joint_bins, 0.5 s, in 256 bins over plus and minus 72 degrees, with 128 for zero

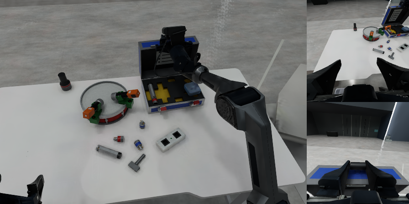R joints 18 131 -105 40 -19 -38, 649 -136 239, 99 11 -10, 11 -99 0, 40. L joints 0 -1 -27 0 66 0, 98 303 223, 82 3 -57, 4 -100 0, 99. Camera -107 13 723, 65 -8 -76, -10 -99 2

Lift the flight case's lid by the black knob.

127 134 118 135 131 120 93 128 128 128 128 128 128 255
